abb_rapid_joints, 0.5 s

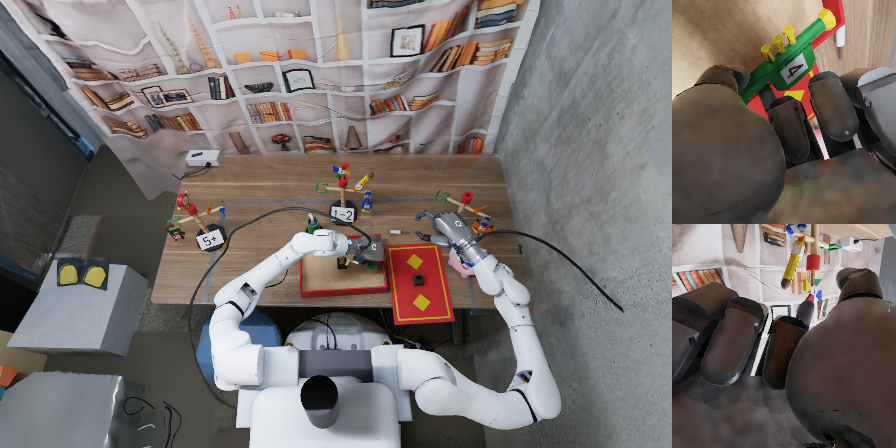R joints -98 -62 33 -110 -4 34 0, 462 -279 327, 39 65 -65, -86 0 -51, 32, tips -38 -144 234, -36 -184 233, -9 -140 134, 11 -142 126, 27 -153 114. L joints 17 24 55 -101 61 -38 -38, 432 -136 116, 22 3 -98, 33 -94 4, 14, tips -36 157 224, -37 179 225, -13 148 138, 9 151 137, 24 157 120. Camera -110 -33 1416, 47 2 -88, 0 -100 -2
T_ROB_R: MoveAbsJ [-98.0,-62.5,33.3,-109.6,-3.5,34.2,0.0], vmax, fine, tool0;
T_ROB_R: g_MoveTo 32.0;
T_ROB_R: Set_thumb [-38.3,-143.5,233.7];
T_ROB_R: Set_index [-36.5,-183.5,233.4];
T_ROB_R: Set_middle [-8.7,-140.2,134.4];
T_ROB_R: Set_ring [11.1,-142.2,126.1];
T_ROB_R: Set_little [27.2,-152.6,113.7];
T_ROB_L: MoveAbsJ [16.7,24.1,54.8,-100.5,60.8,-37.6,-38.2], vmax, fine, tool0;
T_ROB_L: g_MoveTo 13.7;
T_ROB_L: Set_thumb [-35.7,156.9,224.1];
T_ROB_L: Set_index [-36.8,178.8,225.2];
T_ROB_L: Set_middle [-13.1,148.5,138.4];
T_ROB_L: Set_ring [9.0,150.5,137.2];
T_ROB_L: Set_little [24.0,157.3,119.5];

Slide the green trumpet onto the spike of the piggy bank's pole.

T_ROB_R: MoveAbsJ [-83.5,-76.5,15.4,-111.2,7.7,20.8,-1.4], vmax, fine, tool0;
T_ROB_R: g_MoveTo 34.4;
T_ROB_R: Set_index [-36.4,-183.3,233.4];
T_ROB_L: MoveAbsJ [26.2,36.6,54.9,-127.1,77.4,-32.6,-44.3], vmax, fine, tool0;
T_ROB_L: g_MoveTo 0.0;
T_ROB_L: Set_thumb [-35.8,156.7,224.2];
